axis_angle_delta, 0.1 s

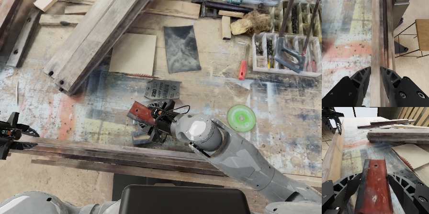R 290 84 82, 35 72 -60, 90 -43 0, 62. L 190 470 64, -2 -38 -93, -100 6 0, 21. Camera 101 22 824, 29 1 -96, 4 -100 0

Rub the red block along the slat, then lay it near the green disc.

right position: -0.1 -0.3 0.0; rotation: 0.99 0.11 -0.12 0.4; gripper: 4.6
left position: 0.0 0.0 0.0; rotation: 0.10 0.99 0.06 0.1; gripper: 0.5
